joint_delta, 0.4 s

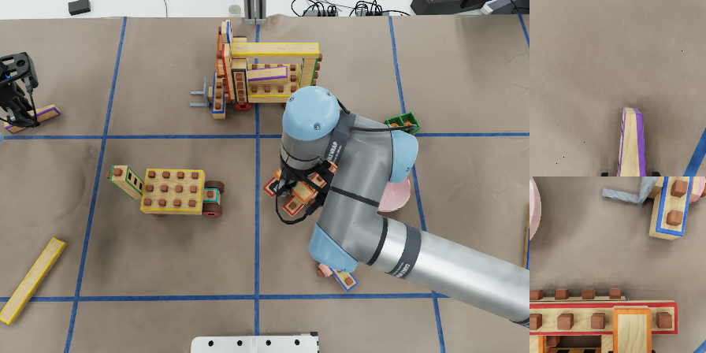R joints 31 -50 93 -94 110 -157, 438 -92 81, 0 0 -100, -69 72 0, 31. L joints -64 -116 -60 -120 -129 30, 653 578 20, 0 0 -100, -92 -40 0, 40. Camera 186 -21 805, 35 -1 -94, -2 -100 0

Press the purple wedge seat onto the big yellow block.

R498499502502494498469 L500500499501500500460
